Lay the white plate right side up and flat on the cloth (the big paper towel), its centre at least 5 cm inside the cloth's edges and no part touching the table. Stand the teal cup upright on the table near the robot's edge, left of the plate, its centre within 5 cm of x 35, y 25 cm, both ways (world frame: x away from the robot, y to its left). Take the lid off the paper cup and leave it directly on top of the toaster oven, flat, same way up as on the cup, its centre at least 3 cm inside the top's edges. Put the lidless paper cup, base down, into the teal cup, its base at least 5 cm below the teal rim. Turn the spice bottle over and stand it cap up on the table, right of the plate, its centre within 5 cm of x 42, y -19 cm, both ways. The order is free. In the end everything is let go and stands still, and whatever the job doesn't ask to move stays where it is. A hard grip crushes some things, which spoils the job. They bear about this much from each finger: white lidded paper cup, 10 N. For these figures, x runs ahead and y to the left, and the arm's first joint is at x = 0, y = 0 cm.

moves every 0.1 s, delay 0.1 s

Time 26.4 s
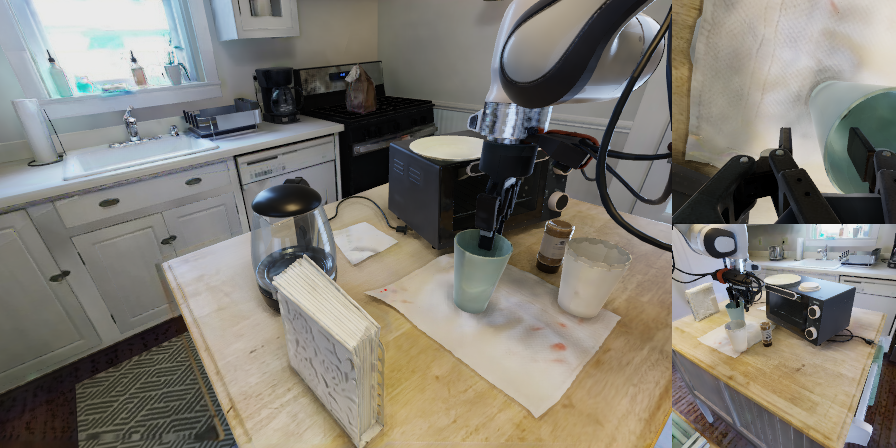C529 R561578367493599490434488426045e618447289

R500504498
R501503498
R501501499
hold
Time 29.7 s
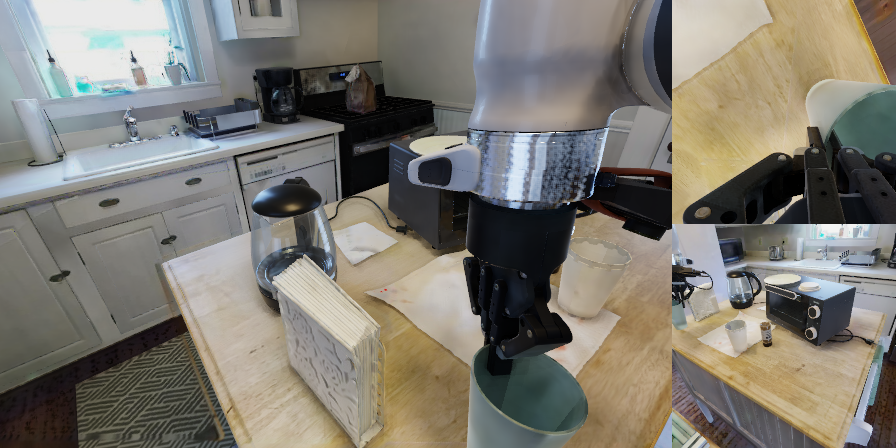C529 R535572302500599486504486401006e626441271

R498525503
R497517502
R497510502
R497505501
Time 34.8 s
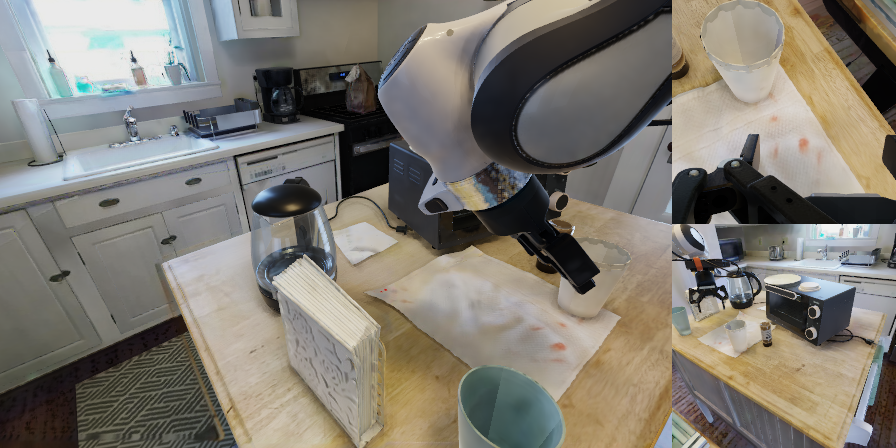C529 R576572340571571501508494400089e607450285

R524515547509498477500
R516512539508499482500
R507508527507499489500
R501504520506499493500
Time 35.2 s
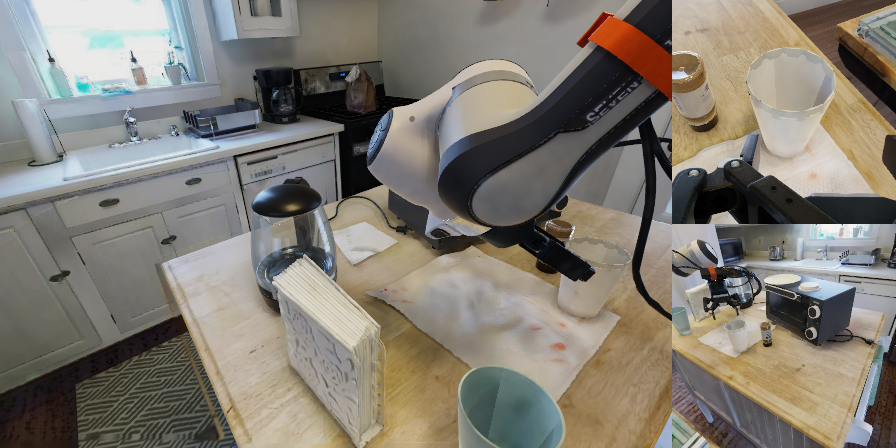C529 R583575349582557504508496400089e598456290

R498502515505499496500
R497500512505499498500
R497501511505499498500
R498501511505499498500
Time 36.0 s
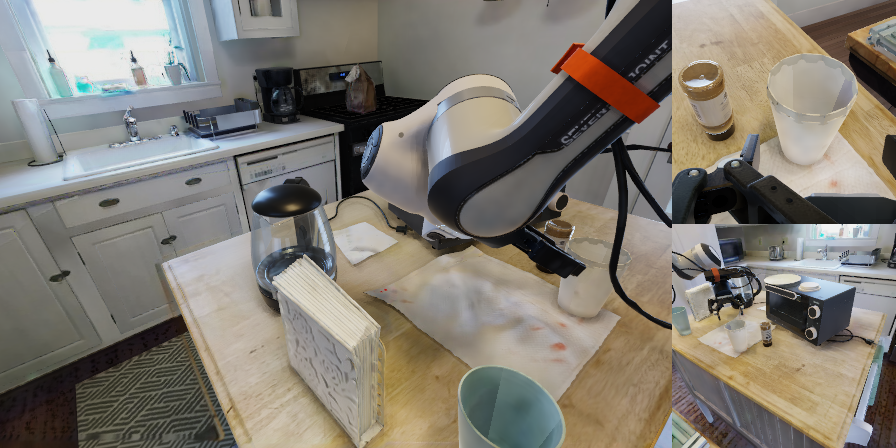C529 R583576353585553507509500400089e595459292

hold
hold
R500498499
hold
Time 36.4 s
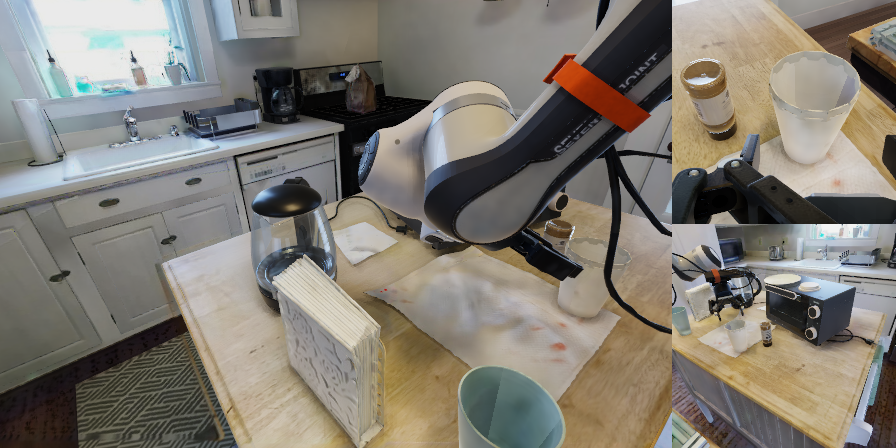C529 R583576353585552508509500400089e594460292

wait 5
R508505500
R515511500
R522516501
R526521501
R527522502
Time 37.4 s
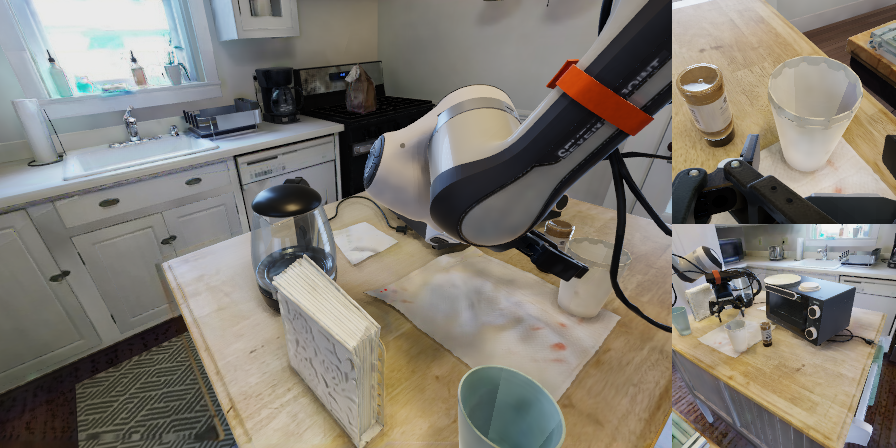C529 R587578354586551507508500400089e594460293

R526522502
R525521502
R524520501500499503500
R522518501500499503500
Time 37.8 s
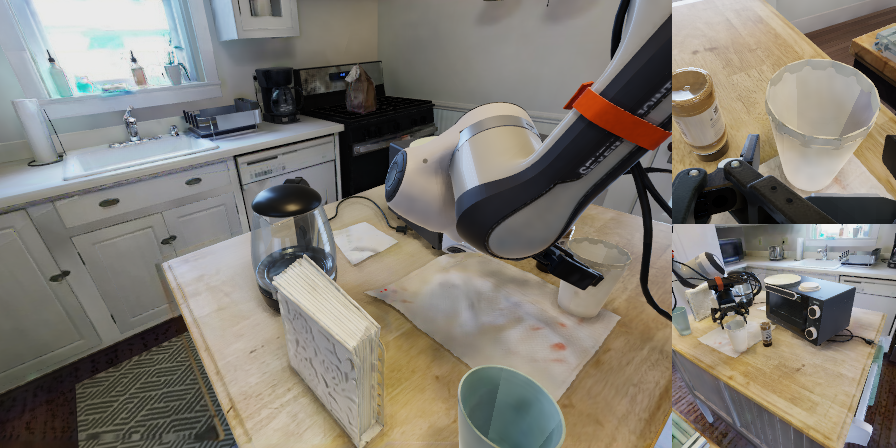C529 R593582354586550507508500400089e595460294

R519517500500499503500
R517515500500499503500
R516514500500500503500
R512511500500500503500
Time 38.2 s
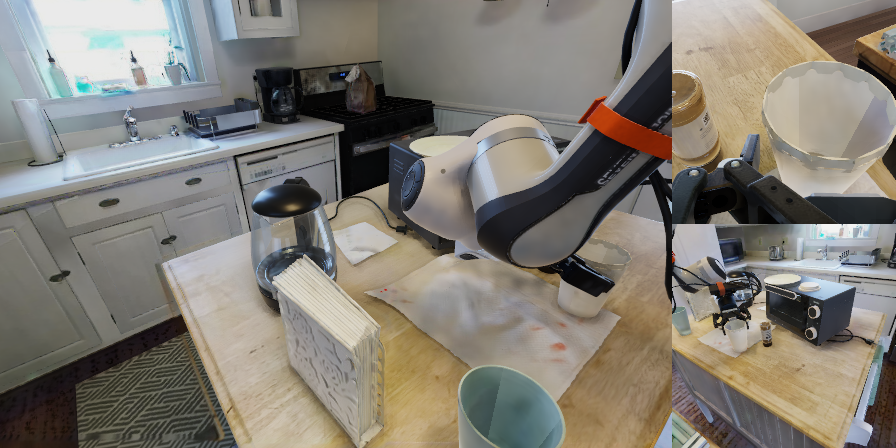C529 R599586355586550507509499400089e595460295

R508509500500500503500
R504507500500499503500
R502506499500499503500
R502506499500499503500
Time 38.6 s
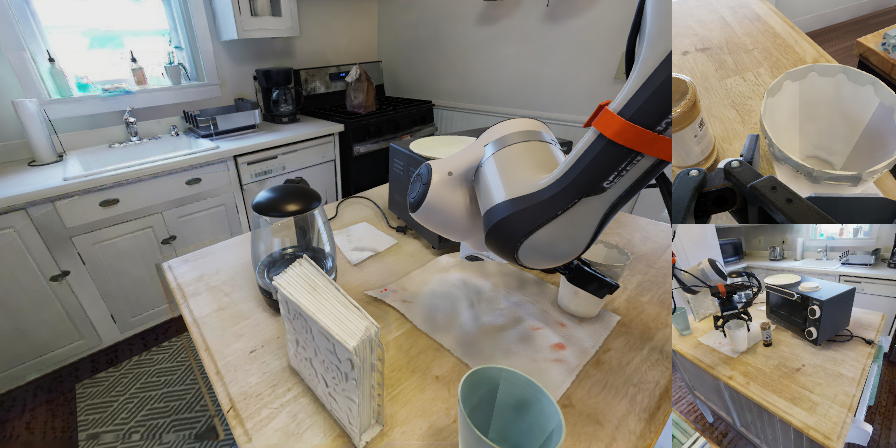C529 R600587355586550507508499400089e596460295

R502506499500499503500
R503504499
R502502499
hold
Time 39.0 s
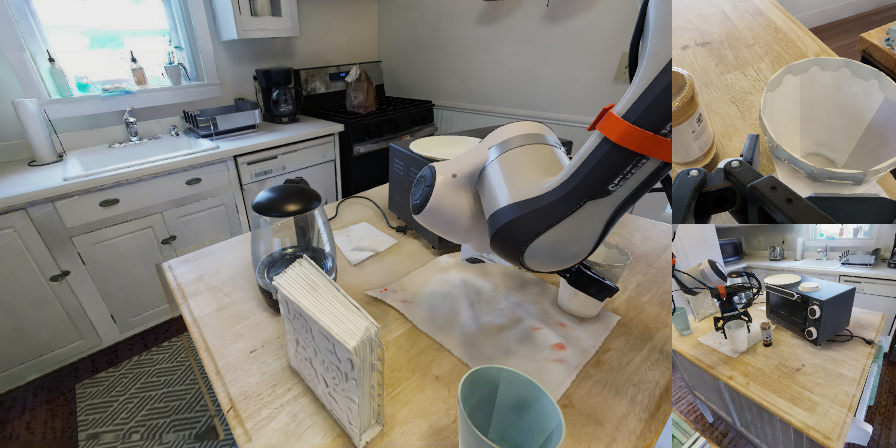C529 R601589355585552507509499400089e596460295

R500498499
R499498499
R499499499
hold
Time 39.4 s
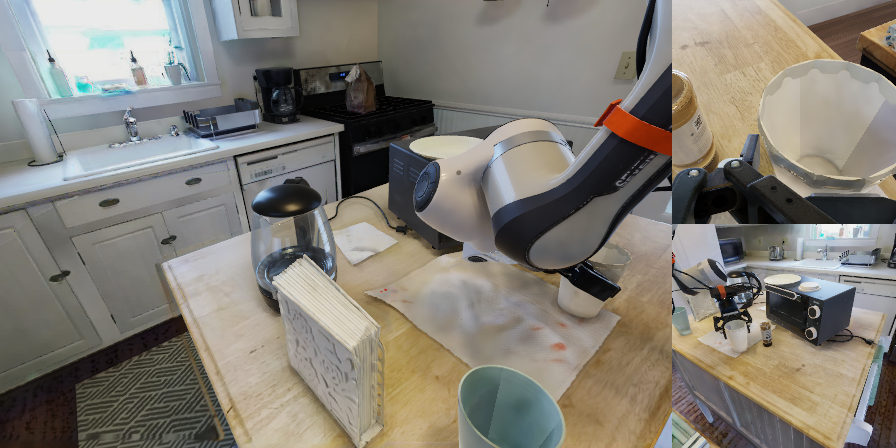C529 R601588355584553508509500400089e597459295

hold
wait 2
R500500500500500500490
R500500500500500500490
R500500500500500500493
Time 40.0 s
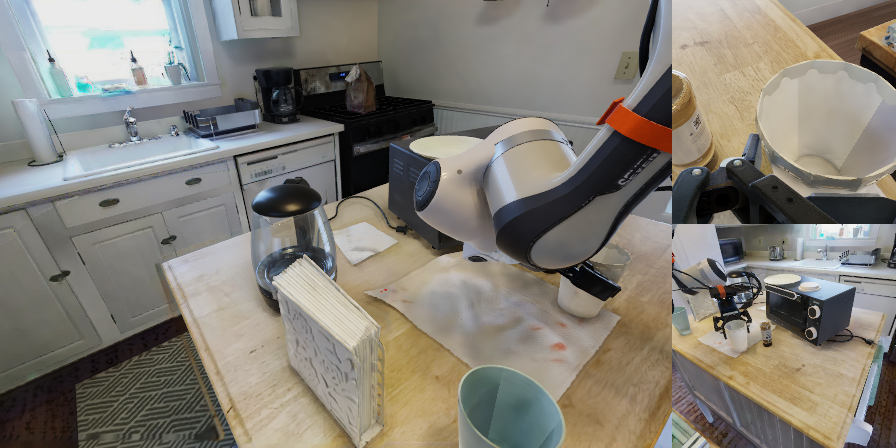C529 R601588355584553508509500400078e597459295

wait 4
R500493500
R500487500
R500475500
R501465500
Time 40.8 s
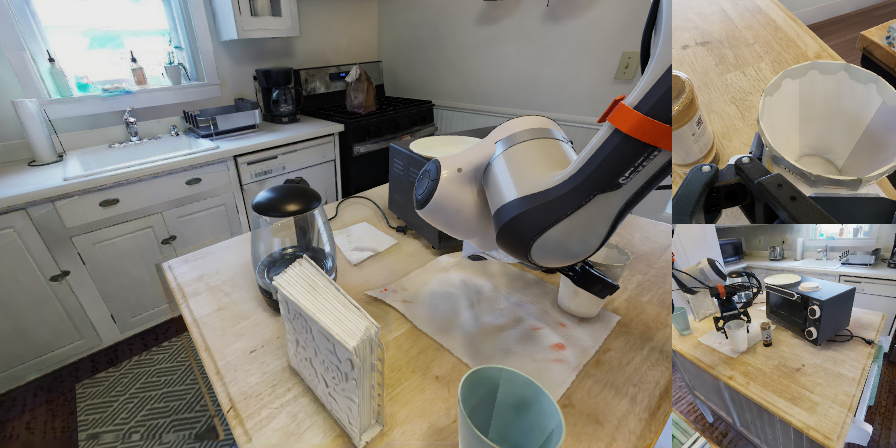C529 R601587355584553508509500400079e598458294

R497454494500505499500
R492448487499509499500
R479449473498521499500
R465453462497532500500
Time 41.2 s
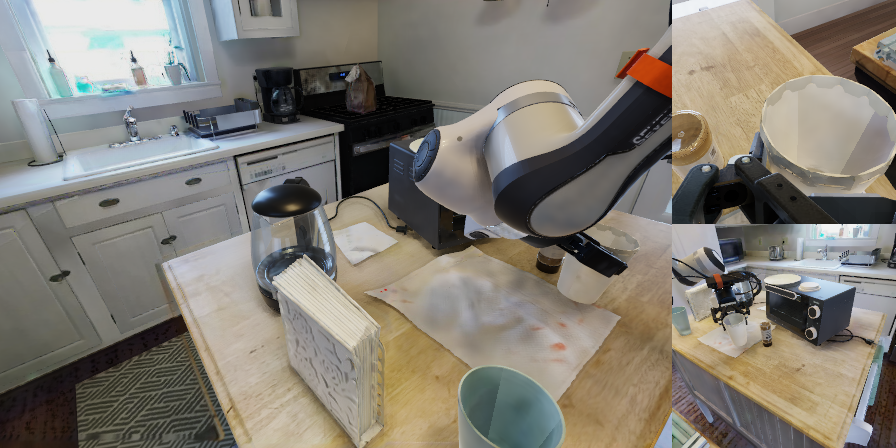C529 R600576354585553504504502400079e602455292

R454458456497540500500
R447462455497543500500
R445466455497545499500
R444469457497546499500
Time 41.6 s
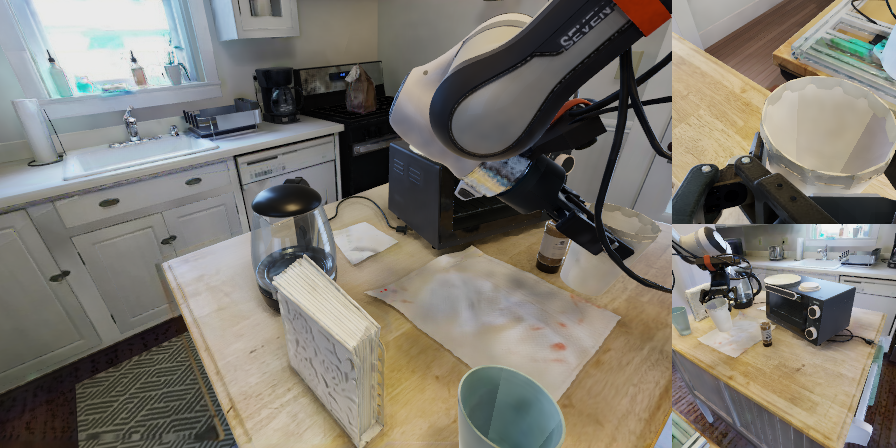C529 R590562340579555473466502406079e603454292

R444472459497547498500
R443474459497547498500
R443477459497546498500
R443479458496546499500
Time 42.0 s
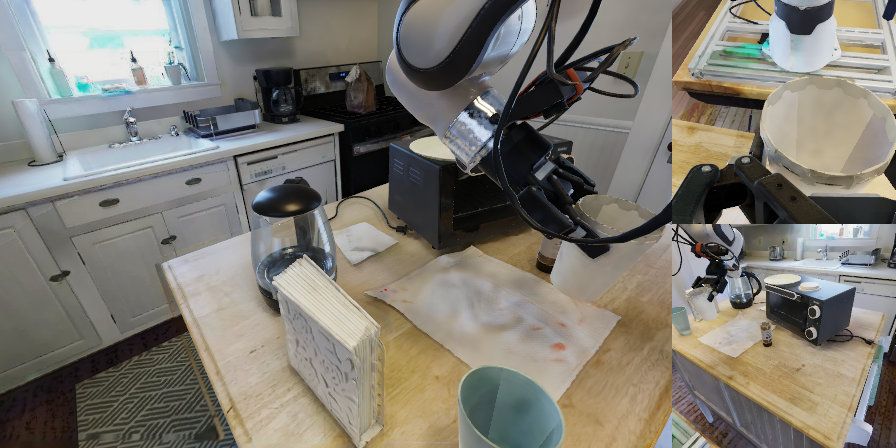C529 R575553326557555439426501432079e604454294

R444482457496546499500
R446482455497546500500
R448486453498546500500
R450489451499546501500
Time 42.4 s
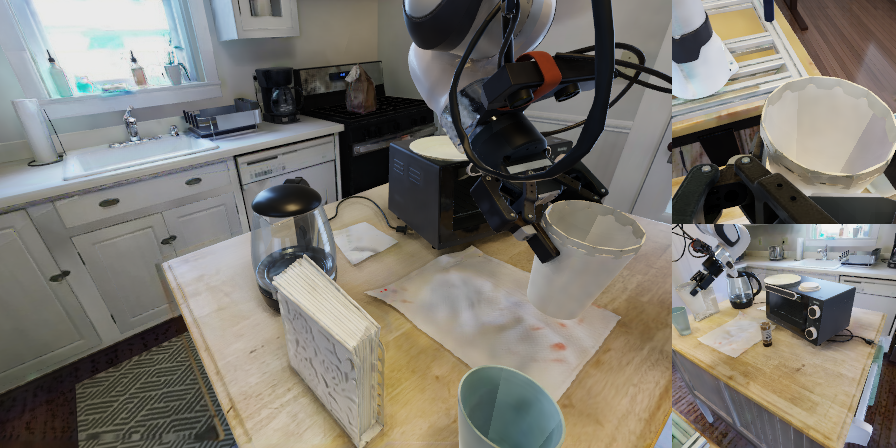C529 R558550315524553419404501473079e607453294

R452490449499547501500
R453490447499547501500
R457490449499545501500
R460489451499542501500
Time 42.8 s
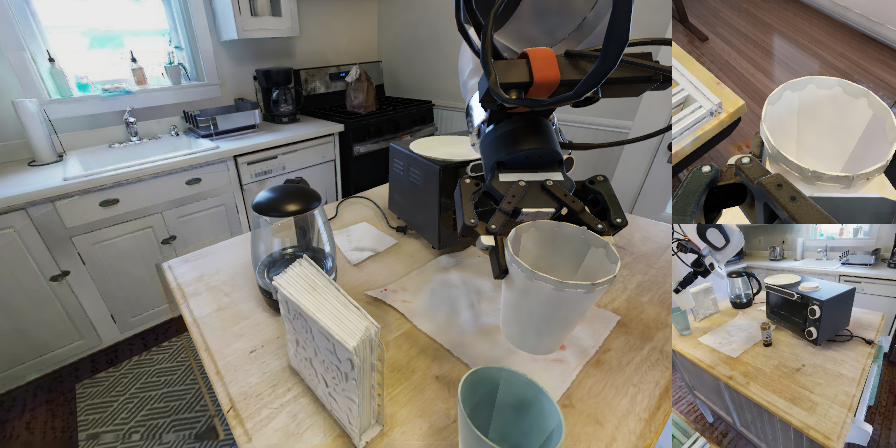C529 R541549302480553418403501524079e620445285

R471494461499532501500
R480500471499524501500
R488500483499515501500
R492499492499509501500
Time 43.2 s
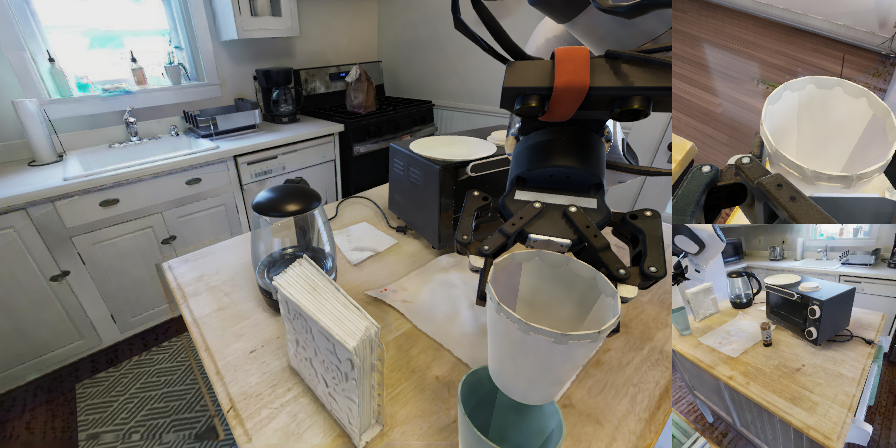C529 R535549293461554426412501547079e630441277

R492496497499505501500
R491494499499504502500
R490494499499503502500
R490494499498503502500
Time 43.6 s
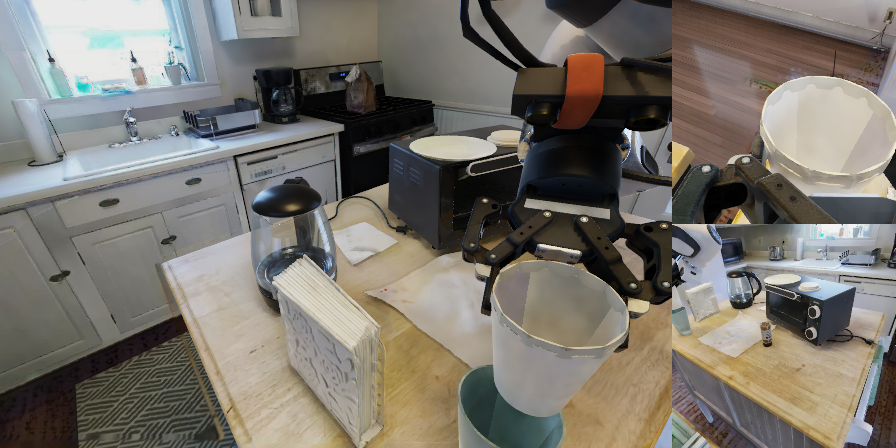C529 R535550292457554428414501551079e632441275

R492495498
R495496499
R497498500
R499499501
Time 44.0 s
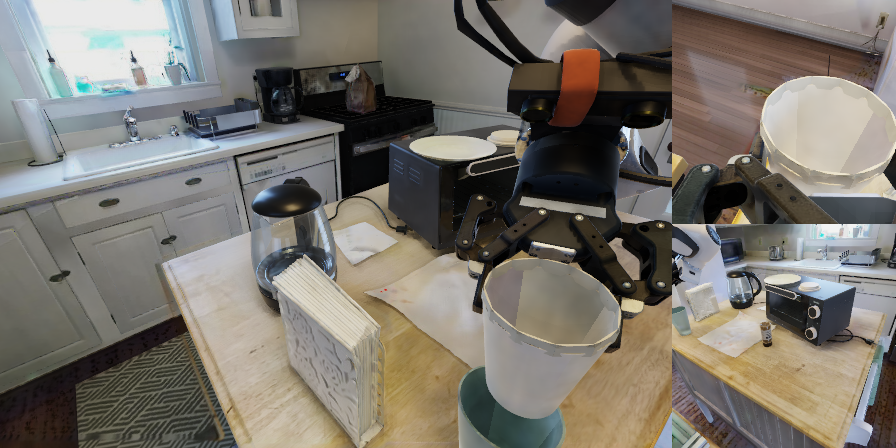C529 R533549291456553428415501553079e632441275

R500499502
hold
hold
hold
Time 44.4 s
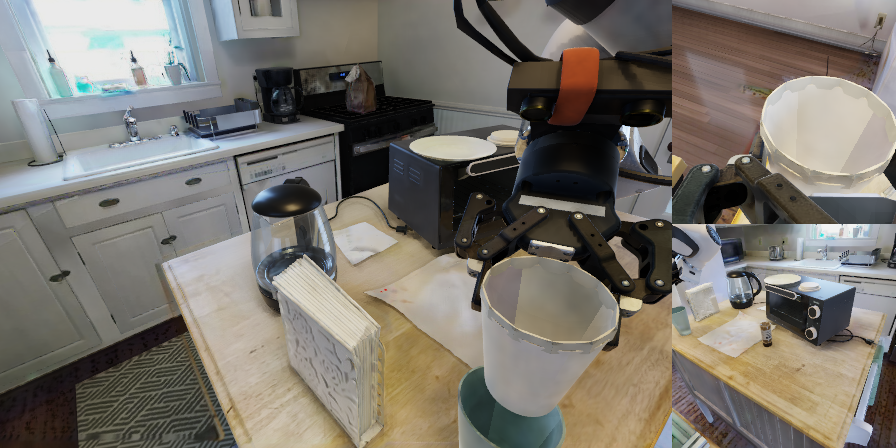C529 R533549291455553428415500553079e632441275

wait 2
R499502499498499502500
R498504499496500504500
R498510498495499505500
R499517498495498506500
R500525498496498504500
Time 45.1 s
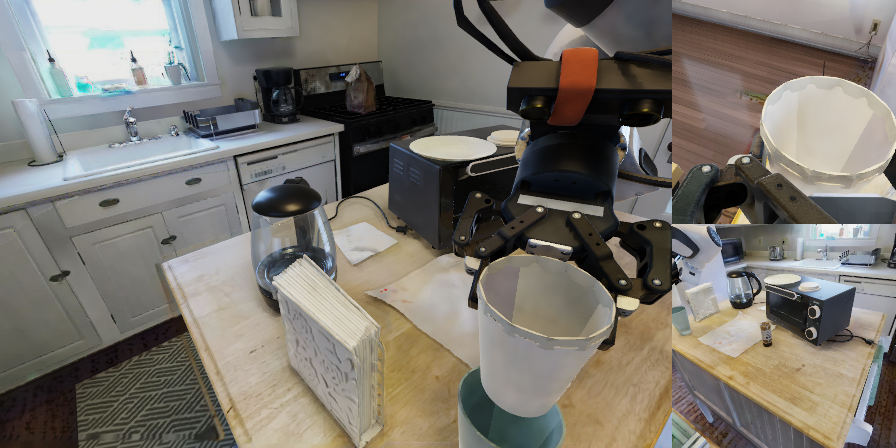C529 R532549291452549427416499554079e631441276

R501529499497498503500
R501530499498498502500
R501530500499498502500
R501529501499498502500
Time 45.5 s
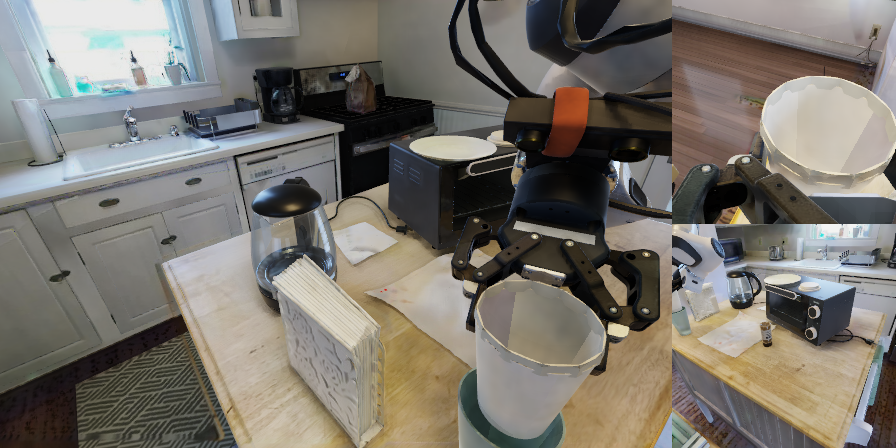C529 R532556290452547426416500554079e626442279

R500530502
R500531503
R499531504
R499531505
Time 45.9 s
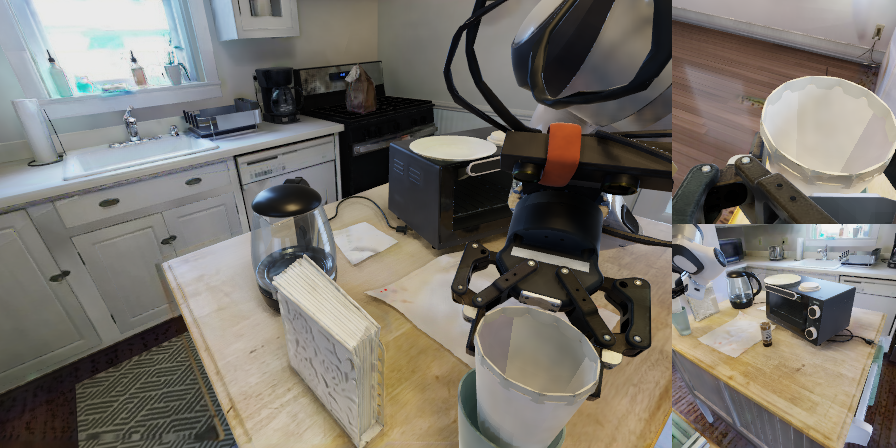C529 R533562290453546425416501554080e621444281

R498531505
R498524505
R497517505
R497512506
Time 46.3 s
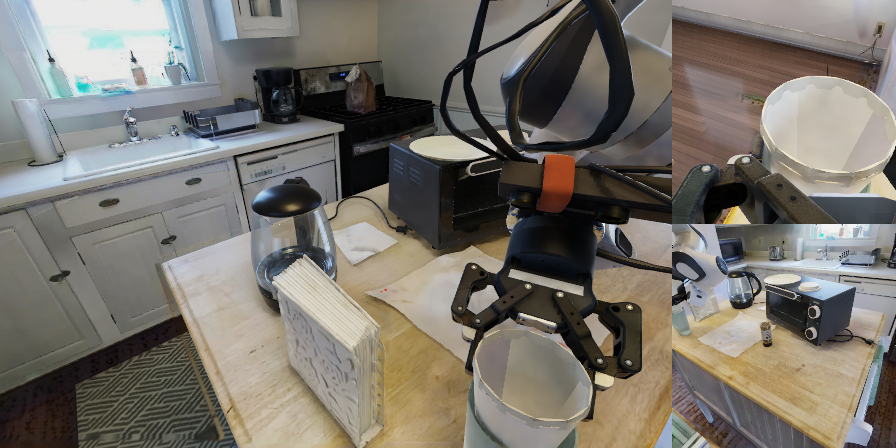C529 R533567290453546425416501554080e618445283

R496509506
R497508505
R497508505
R498508504
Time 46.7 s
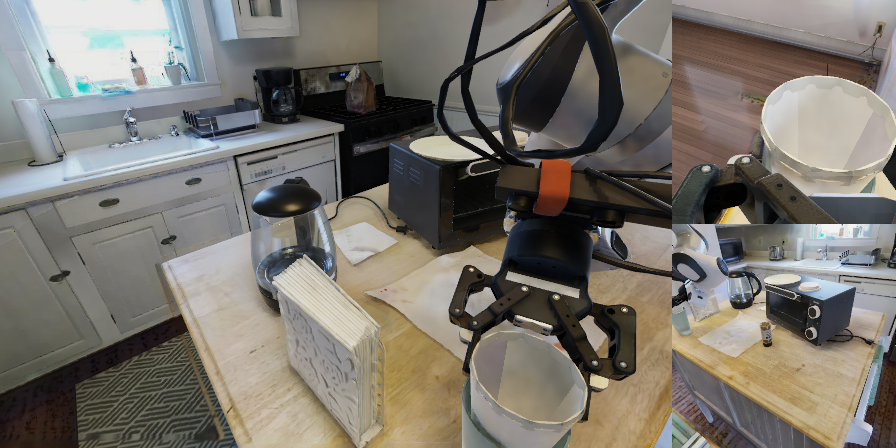C529 R533568290453546425415500553080e616446284

R498506503
R499503501
hold
R499498499
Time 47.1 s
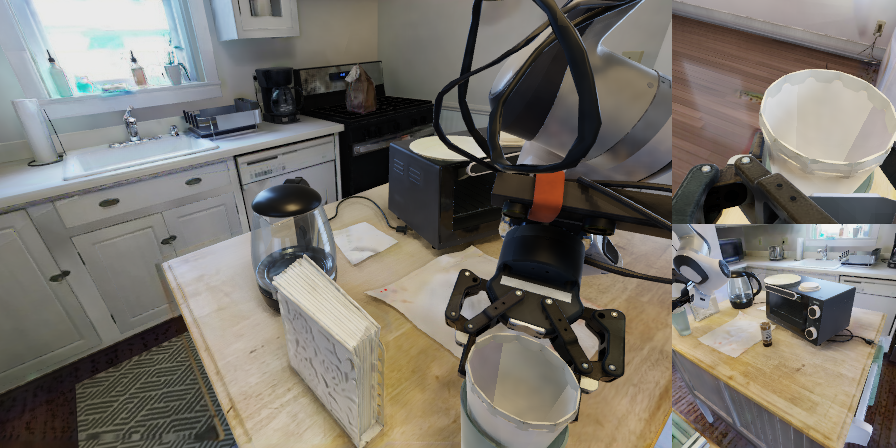C529 R532570291453547425415499553080e615447285

R500497498
R500497499
R501497499
R501497499
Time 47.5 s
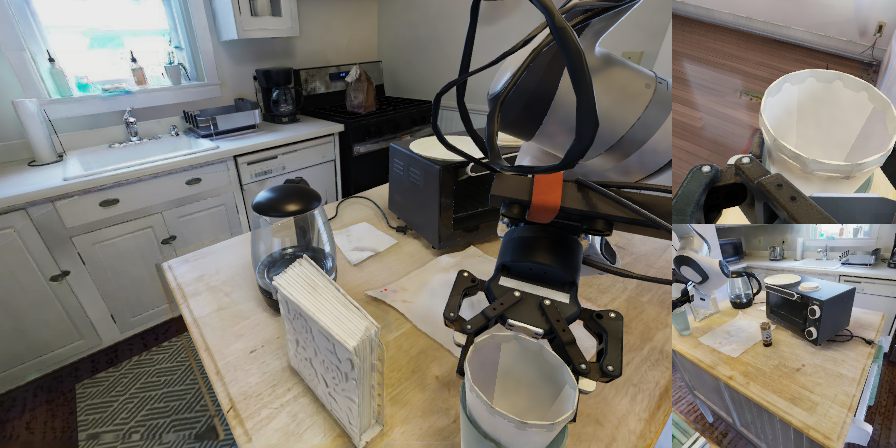C529 R532570291453547425415499553080e614447285

R501497499
R501497499
R501498499
R501497499500500500509
R501497499500500500509
R501497499500500500507
R501498499
R501498499
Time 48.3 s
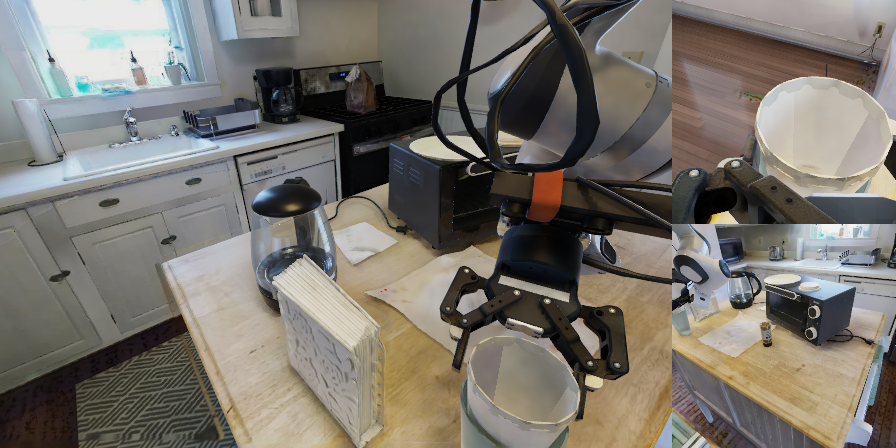C529 R532570291453546425415498553089e615447285

R502499499
R502500499
R502500499
R502501499
R502501498
R502500499
hold
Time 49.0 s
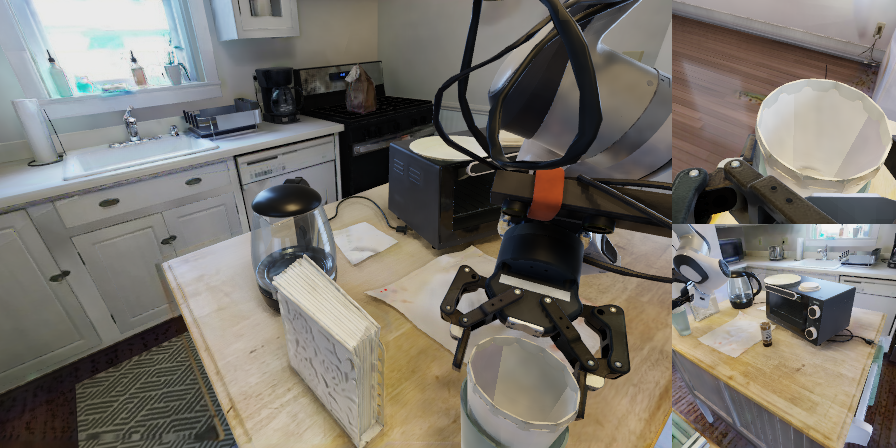C529 R532570291453546425415498553089e615446285

hold
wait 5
R504498506
R508494512
R511490517
